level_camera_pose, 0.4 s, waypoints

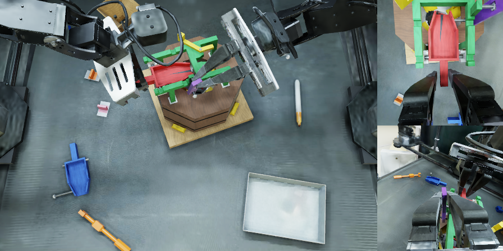R 18 503 256, -88 20 -43, -48 -27 84, 6. L -94 563 289, 41 90 11, 34 -4 -94, 17. Camera 722, 0 94 33, 100 0 0
R504626314412520457452473584006 L476641322541590511534496406017

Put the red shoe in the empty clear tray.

R505626312414521453449475582000 L477640322542590511534495406014
